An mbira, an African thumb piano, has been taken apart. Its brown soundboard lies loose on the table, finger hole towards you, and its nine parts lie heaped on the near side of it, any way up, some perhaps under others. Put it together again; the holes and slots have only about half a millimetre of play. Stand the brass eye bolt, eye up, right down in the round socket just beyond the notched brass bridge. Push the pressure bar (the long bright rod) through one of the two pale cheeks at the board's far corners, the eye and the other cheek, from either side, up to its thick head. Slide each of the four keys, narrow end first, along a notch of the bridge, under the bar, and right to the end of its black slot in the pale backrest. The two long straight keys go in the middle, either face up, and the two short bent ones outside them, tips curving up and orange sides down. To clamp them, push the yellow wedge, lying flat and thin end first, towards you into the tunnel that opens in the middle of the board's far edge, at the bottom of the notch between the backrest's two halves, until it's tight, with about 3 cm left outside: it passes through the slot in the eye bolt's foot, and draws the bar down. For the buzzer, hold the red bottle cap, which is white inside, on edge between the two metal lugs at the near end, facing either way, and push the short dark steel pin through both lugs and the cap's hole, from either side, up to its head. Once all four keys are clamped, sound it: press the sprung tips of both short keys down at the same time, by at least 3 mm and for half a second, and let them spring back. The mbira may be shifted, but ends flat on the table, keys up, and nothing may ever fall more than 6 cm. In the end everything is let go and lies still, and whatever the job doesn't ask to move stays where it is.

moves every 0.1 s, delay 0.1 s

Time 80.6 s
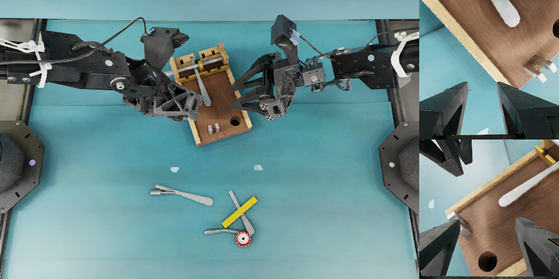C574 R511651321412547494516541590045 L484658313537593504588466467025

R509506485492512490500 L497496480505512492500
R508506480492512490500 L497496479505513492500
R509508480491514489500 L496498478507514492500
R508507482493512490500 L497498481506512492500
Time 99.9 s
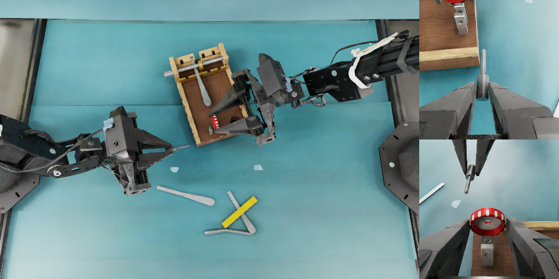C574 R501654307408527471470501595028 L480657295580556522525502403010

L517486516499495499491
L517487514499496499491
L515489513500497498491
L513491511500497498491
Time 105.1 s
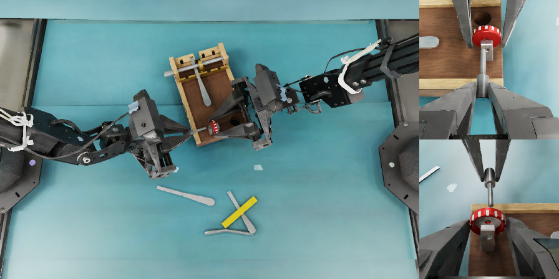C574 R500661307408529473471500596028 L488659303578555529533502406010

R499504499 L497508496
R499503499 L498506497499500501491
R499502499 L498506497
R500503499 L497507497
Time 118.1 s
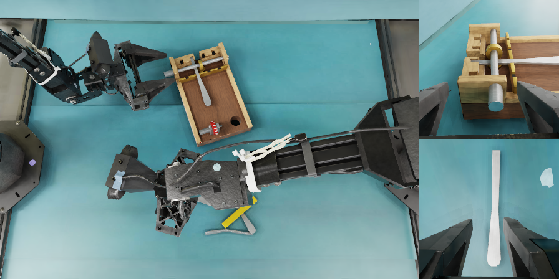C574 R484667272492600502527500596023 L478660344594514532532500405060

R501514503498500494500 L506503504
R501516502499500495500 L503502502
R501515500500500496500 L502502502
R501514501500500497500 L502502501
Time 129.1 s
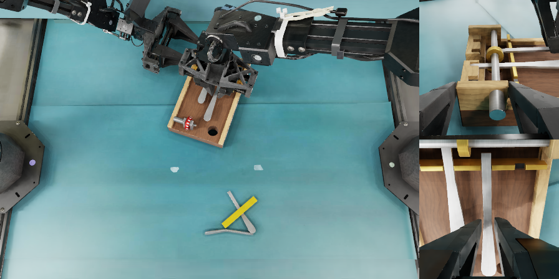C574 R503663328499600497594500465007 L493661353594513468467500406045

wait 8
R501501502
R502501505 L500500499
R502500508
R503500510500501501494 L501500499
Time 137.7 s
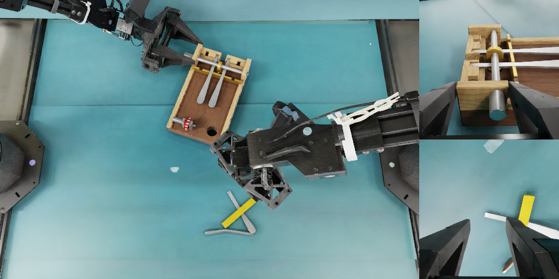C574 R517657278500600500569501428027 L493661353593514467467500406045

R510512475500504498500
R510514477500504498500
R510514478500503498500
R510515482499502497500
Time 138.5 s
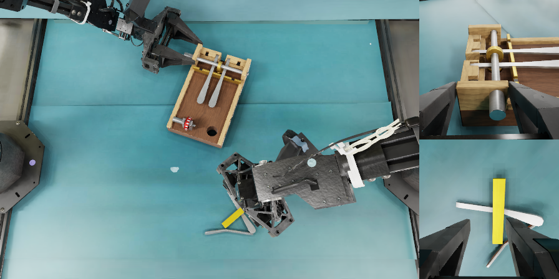C574 R518661269499600500562501422027 L493661353593514467467500406045

R508516492500498497500
R509516492500499496500
R509513492500499497500
R509510492500498497500
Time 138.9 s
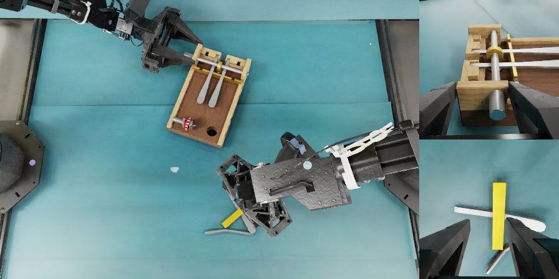C574 R518663269499600500562501422027 L493661353593514467467500406045

R509509493500498497500
R509508492499498497500
R509508492499499497500
R509508493500499497500
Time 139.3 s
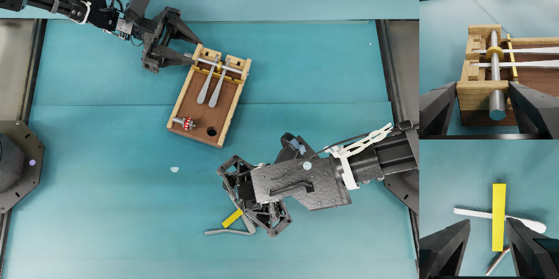C574 R518664269499600500562501422027 L493661353593514467467500406045

R507506494
R504504496
R502502499
hold
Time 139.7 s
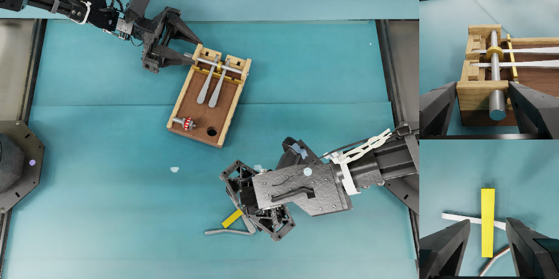C574 R520665267501600500564500423027 L493661353593514467467500406045

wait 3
R501505498500502499491
R501509497500504499491
R501510497500504500495
R500509498
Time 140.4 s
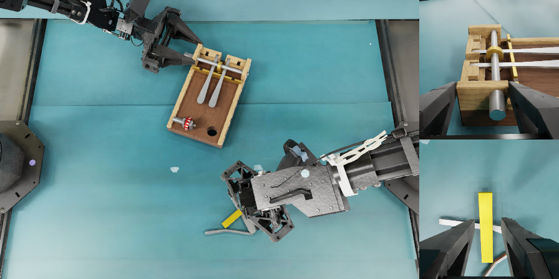C574 R520667267502600501561499421019 L493661353593514467467500406045

R499508498499502501500
R500508499
R499507499
R499506500
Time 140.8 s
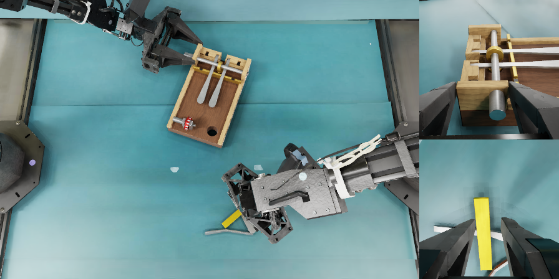C574 R521670266501600500559499419019 L493661353593514467467500406045

R499505500
R500503500
hold
hold
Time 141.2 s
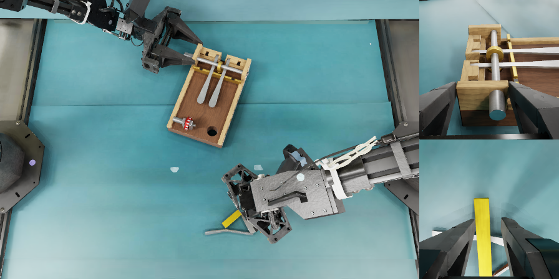C574 R521672266501600500559499419019 L493661353593514467467500406045

hold
hold
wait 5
R500499500500500500482
R500499500500500500482
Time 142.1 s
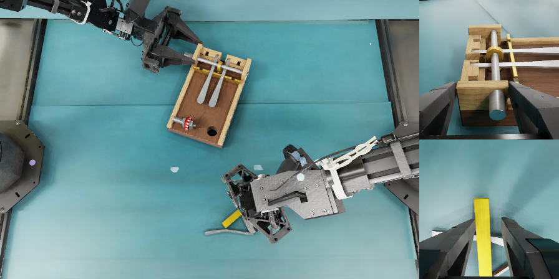C574 R521672266501600500559499419013 L493661353593514467467500406045

R500500500500500499494
hold
hold
hold
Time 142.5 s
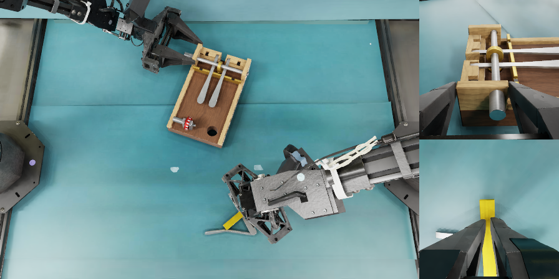C574 R521672266502600500559499419000 L493661353593514467467500406045

hold
hold
hold
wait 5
R500498500500500500529
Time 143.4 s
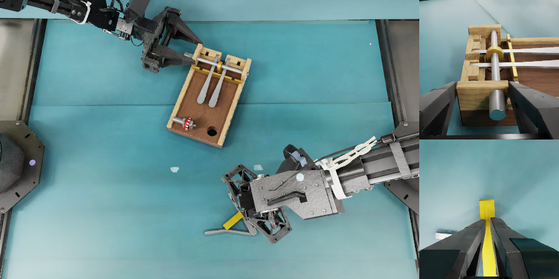C574 R521672266502600500559499419000 L493661353593514467467500406045

R501496500500500500529
R501495500500499500520
R499494500
R498494500
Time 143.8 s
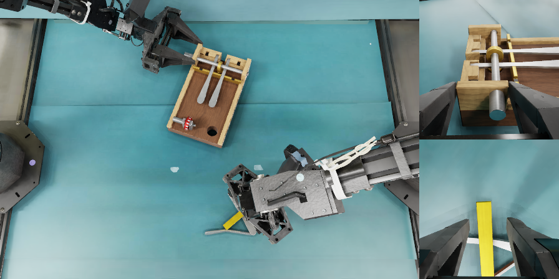C574 R522672266504600500559498419029 L493661353593514467467500406045

R498495500
R497497500
R496498500
R497500500
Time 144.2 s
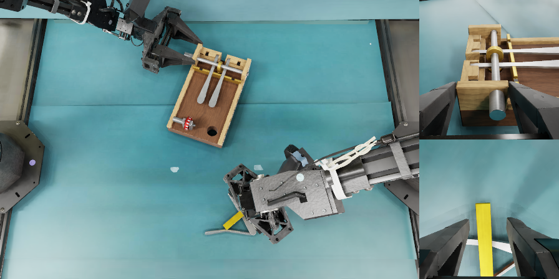C574 R522672266504600500559498419029 L493661353593514467467500406045

R497502499
R498502500
R499502500
hold
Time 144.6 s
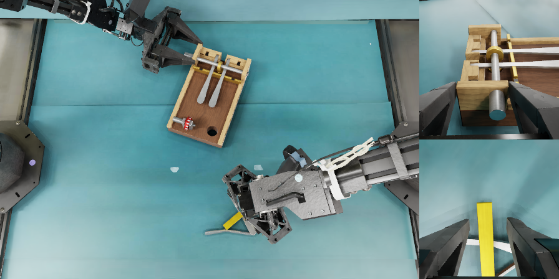C574 R521673266503600500559498419029 L493661353593514467467500406045

hold
hold
hold
R500500501500500500472
R500500500500500500472
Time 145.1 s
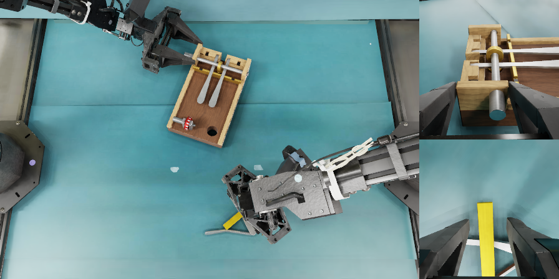C574 R521673266503600500559498419022 L493661353593514467467500406045

R500500500500500500486
R500499500500500500490
R500500500500500500490
R500500500500500500490
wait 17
R499490501
R497481502
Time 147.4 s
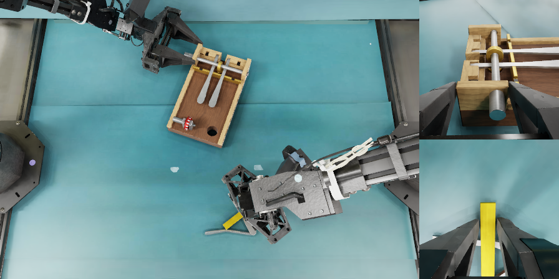C574 R521673266503600500559498419012 L493661353593514467467500406045

R483479506499500502490
R466480511498501504490
R465485513498502504490
R464492516498502503490
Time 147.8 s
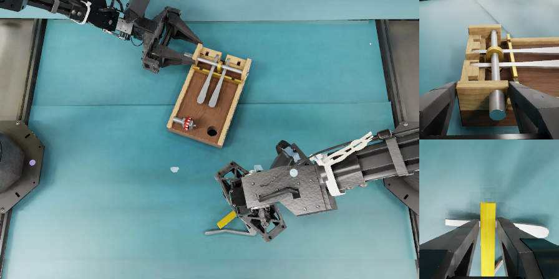C574 R515668268502600499560498420012 L493661353593514467467500406045

R465495514498501503490
R466495514498501503490
R474496511498501502490
R478498509498501502490
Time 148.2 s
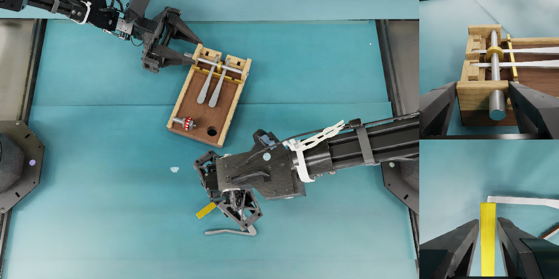C574 R506668272501600497560497420012 L493661353593514467467500406045

R481500507
R483501507499501503490
R484500507499501503490
R485499506499501503490
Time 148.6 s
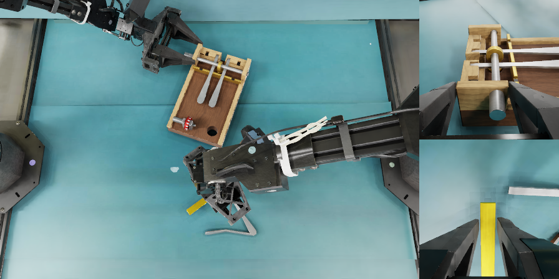C574 R502669273500600495560496420012 L493661353593514467467500406045

R487498506
R490499504
R493502503
R493502502
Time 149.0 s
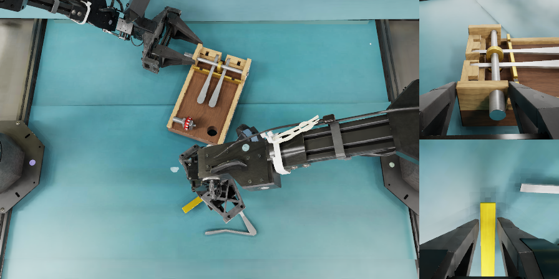C574 R500671274500600494560496420012 L493661353593514467467500406045

R494500502
R495498503
R495497503
R495497503
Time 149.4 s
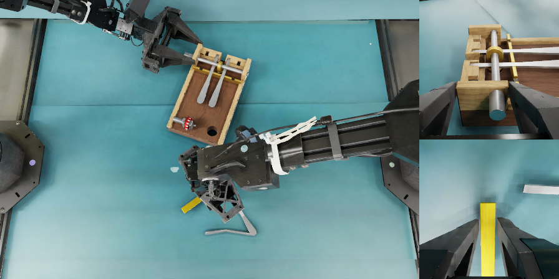C574 R499672274499600494560496420012 L493661353593514467467500406045

R495497503
R495496503
R495496503
R497497501
R498498500
hold
